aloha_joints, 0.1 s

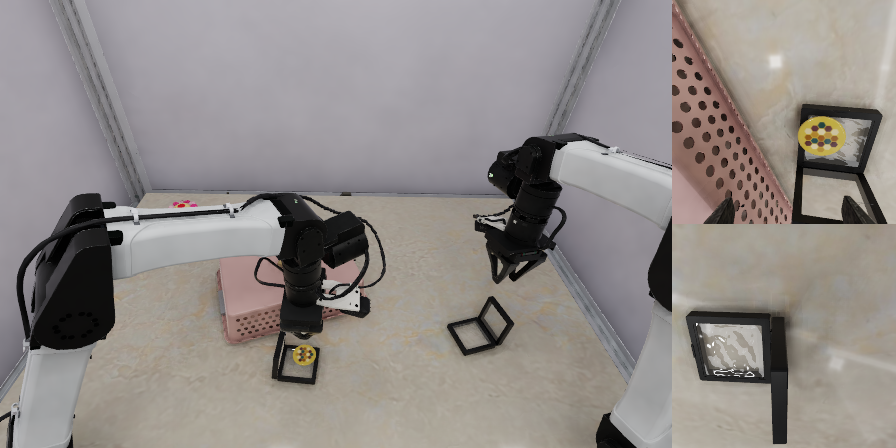R joints 14 104 93 -83 -4 -3, 305 -315 139, -12 5 -99, 27 -96 -8, 34. L joints -59 119 103 -70 -7 34, 233 56 98, 14 1 -99, -99 5 -14, 62. Camera -170 11 650, 77 -1 -64, 0 -100 2
[-1.028, 2.077, 1.796, -1.224, -0.125, 0.593, 0.64, 0.245, 1.822, 1.619, -1.457, -0.071, -0.047, 0.35]

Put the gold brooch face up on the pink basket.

[-1.060, 2.203, 1.971, -1.451, -0.113, 0.648, 0.64, 0.244, 1.822, 1.597, -1.472, -0.080, -0.049, 0.36]
